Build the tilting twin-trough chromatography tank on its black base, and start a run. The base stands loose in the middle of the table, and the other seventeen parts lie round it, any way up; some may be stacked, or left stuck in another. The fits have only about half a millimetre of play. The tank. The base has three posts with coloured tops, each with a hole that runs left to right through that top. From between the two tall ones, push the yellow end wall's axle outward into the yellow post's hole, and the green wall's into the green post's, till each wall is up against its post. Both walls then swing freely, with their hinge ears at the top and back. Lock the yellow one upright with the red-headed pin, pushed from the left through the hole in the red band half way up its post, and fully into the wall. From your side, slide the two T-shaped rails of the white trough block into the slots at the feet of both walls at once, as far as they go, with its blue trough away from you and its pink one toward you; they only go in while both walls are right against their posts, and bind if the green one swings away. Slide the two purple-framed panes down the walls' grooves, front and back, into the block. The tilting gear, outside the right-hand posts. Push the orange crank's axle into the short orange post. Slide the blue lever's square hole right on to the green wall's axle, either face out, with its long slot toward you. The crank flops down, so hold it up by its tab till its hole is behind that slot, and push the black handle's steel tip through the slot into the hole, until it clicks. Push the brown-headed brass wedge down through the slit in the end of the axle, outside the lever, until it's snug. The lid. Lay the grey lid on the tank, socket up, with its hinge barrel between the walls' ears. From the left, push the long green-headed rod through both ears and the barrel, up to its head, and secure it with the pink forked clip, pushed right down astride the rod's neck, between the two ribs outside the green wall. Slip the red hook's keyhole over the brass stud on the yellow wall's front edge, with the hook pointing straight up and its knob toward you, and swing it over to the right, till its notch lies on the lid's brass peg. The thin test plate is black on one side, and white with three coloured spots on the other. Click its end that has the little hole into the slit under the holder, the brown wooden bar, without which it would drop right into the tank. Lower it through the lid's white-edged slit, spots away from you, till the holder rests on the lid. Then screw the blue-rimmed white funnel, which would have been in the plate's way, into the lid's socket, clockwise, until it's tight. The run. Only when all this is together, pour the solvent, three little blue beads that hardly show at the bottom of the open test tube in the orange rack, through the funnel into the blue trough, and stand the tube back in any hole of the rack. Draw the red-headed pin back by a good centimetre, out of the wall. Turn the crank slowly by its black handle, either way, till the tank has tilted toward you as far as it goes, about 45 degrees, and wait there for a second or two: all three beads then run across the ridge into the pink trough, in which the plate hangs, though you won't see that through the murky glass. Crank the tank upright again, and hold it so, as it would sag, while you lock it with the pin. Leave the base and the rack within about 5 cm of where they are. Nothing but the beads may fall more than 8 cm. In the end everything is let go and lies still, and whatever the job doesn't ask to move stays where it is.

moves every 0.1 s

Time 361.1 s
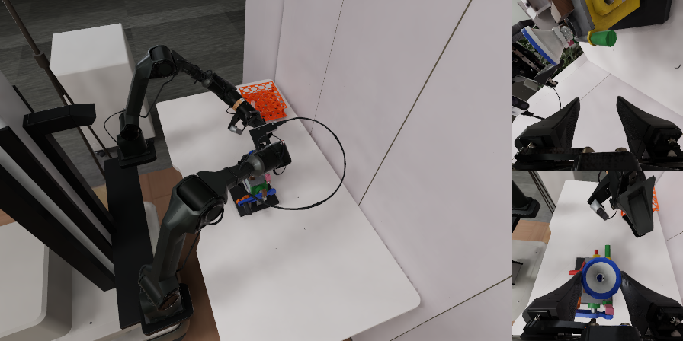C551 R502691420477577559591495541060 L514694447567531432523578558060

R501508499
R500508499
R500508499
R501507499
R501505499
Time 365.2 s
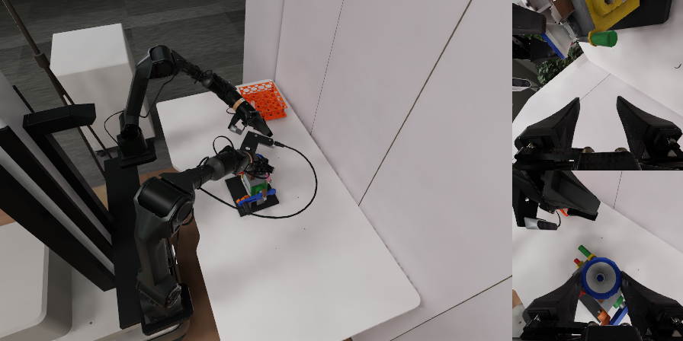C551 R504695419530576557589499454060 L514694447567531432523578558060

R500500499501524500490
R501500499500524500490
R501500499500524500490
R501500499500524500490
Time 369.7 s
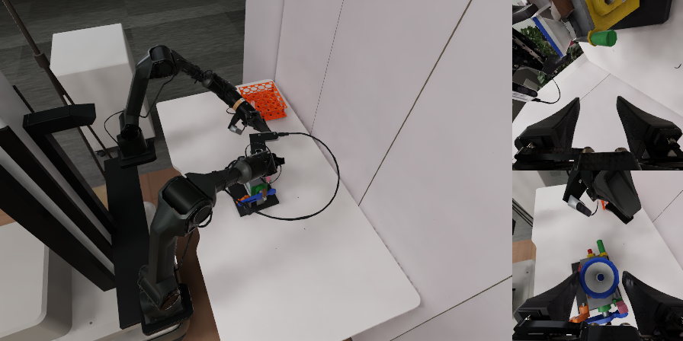C551 R502695419493577564599499512071 L514694447567531432523578558060

R501501501
R502501501
R502501501
hold
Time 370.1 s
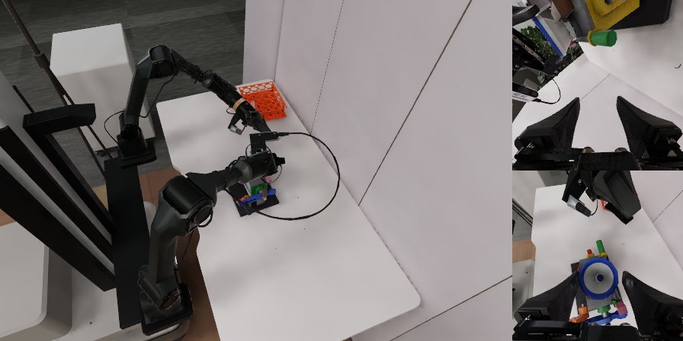C551 R503696419493577564599499512071 L514694447567531432523578558060

hold
hold
R500500500500500501460
R500499500500500501460
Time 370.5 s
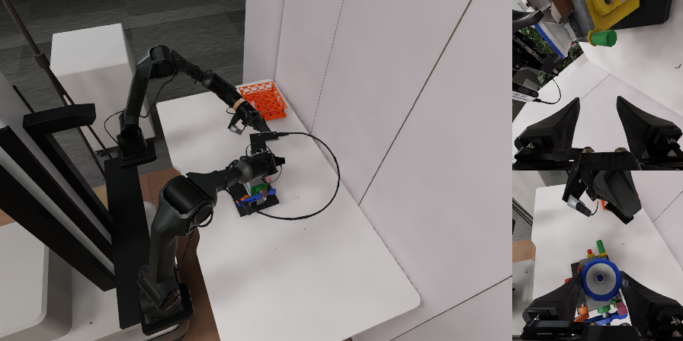C551 R502696419493577564599499513060 L514694447567531432523578558060

R499500500500500500460
R499500500500500500460
R500500500500500500460
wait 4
R499500501499508500490
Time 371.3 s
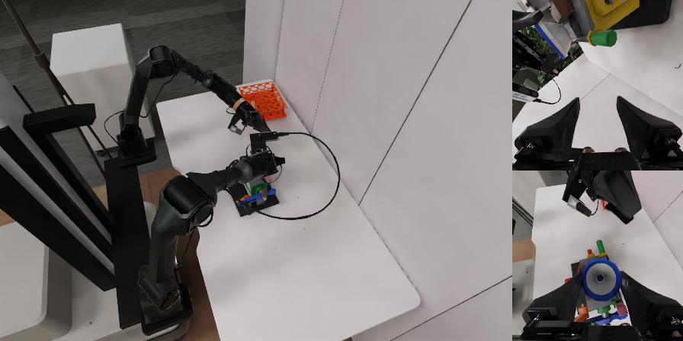C551 R502696419493577564599499512060 L514694447567531432523578558060

R498500502498515499490
R499500501499521499490
R499500501499523499490
R500500501500524500490
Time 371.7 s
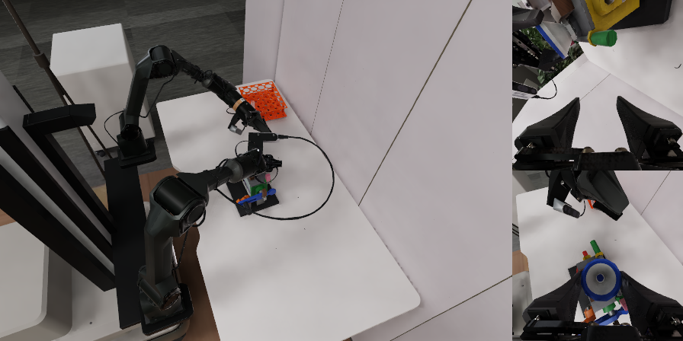C551 R503696419506578563600499491060 L514694447567531432523578558060

R500500501501524500490
R500500500501524500490
R500500500501523499490
R500500500501523499490
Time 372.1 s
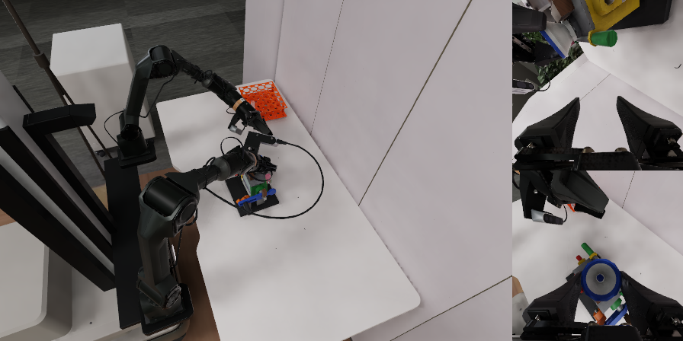C551 R504696419522578559594500465060 L514694447567531432523578558060

R500500500501523499490
R500501500501524500490
R500501499501524500490
R500501499501523500490
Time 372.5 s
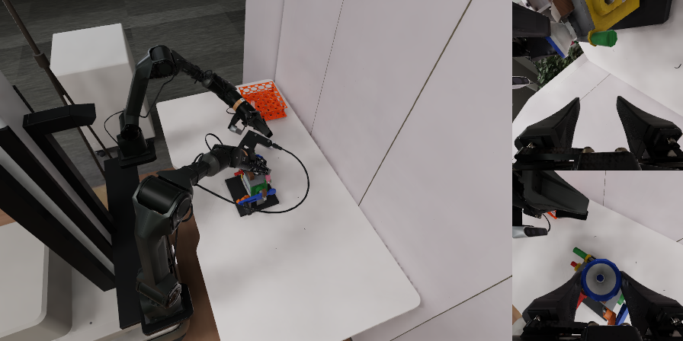C551 R504696418537578550581500441060 L514694447567531432523578558060

R501501499501523499490
R501501499501523499490
R502501499500523499490
R502501499500523499490
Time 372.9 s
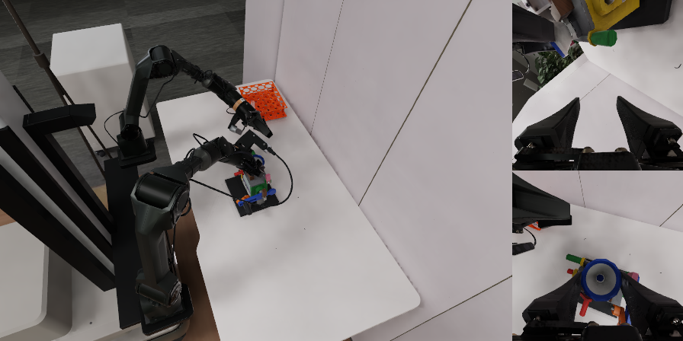C551 R504696418549578540563500422060 L514694447567531432523578558060

R502500499500523499490
R502500499500523499490
R502500499500523499490
R501500499500523499490
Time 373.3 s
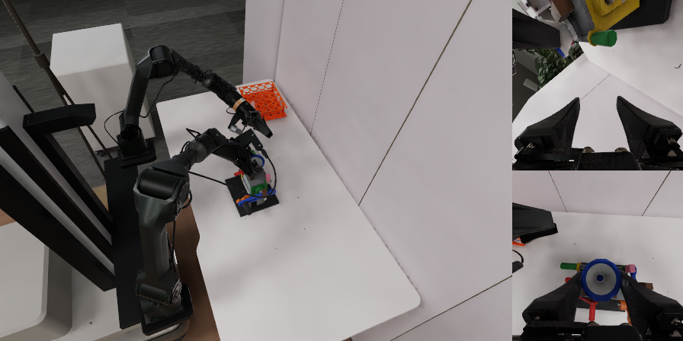C551 R505696417558578526540500409060 L514694447567531432523578558060

R500500499501523499490
R501500499501523499490
R501500499500523499490
R500500500500515499490
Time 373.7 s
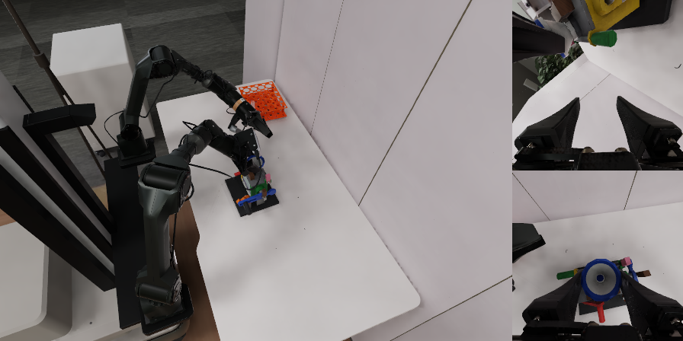C551 R505696416562577511517500401060 L514694447567531432523578558060

R500500499500508499490
R500501500500503499490
hold
hold
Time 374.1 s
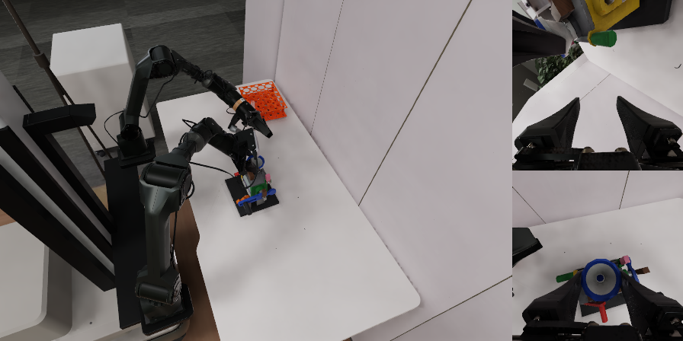C551 R505696416563577508512500401060 L514694447567531432523578558060

hold
hold
hold
hold
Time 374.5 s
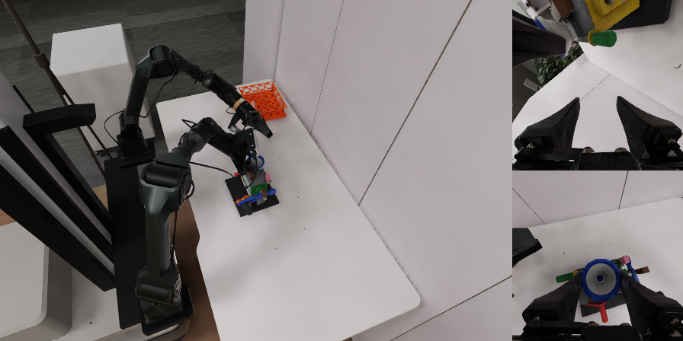C551 R505696416563577508512500401060 L514694447567531432523578558060

hold
hold
hold
R501500500500500500514
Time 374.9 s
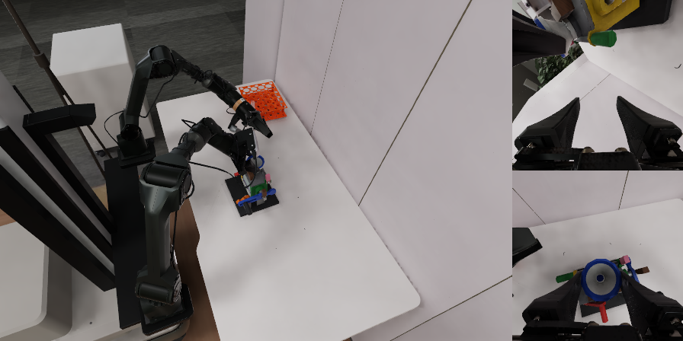C551 R505696416563577508512500401060 L514694447567531432523578558060

R501500500500500500513
R501500500500500500511
R501498500
R501496500
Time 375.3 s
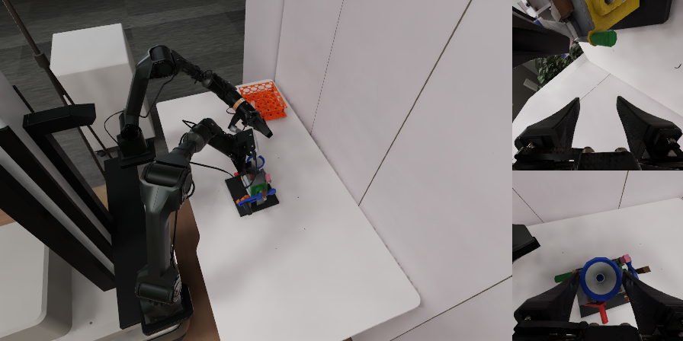C551 R504697416563577507512499401071 L514694447567531432523578558060

R501497500
R501497501501485500500
R501497501501469500500
R500497504500457500500
R501496505500453499500
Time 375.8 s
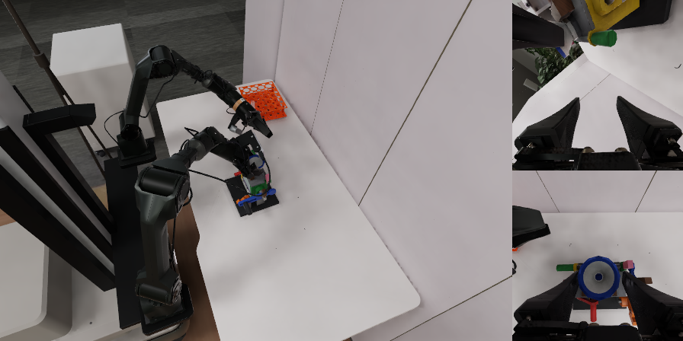C551 R505697416557578525541499409071 L514694447567531432523578558060

R499496506500452499500
R497496505501452499500
R495497505501459499500
R497495505502468498500
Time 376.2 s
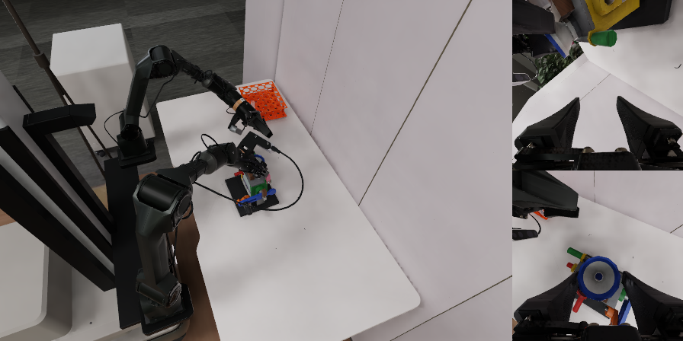C551 R504698418538579547579499439071 L514694447567531432523578558060

R498496504502471498500
R499494503502476498500
R499495502502472498500
R498494503502477499500
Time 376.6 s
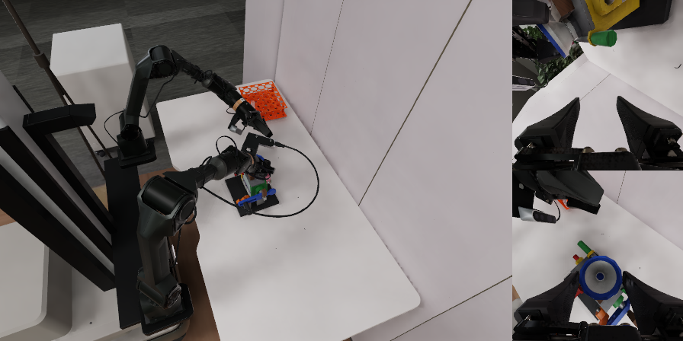C551 R503698419523579557593498464071 L514694447567531432523578558060

R498495503502469499500
R497496503501463500500
R496498503500456499500
R495499502501469500500
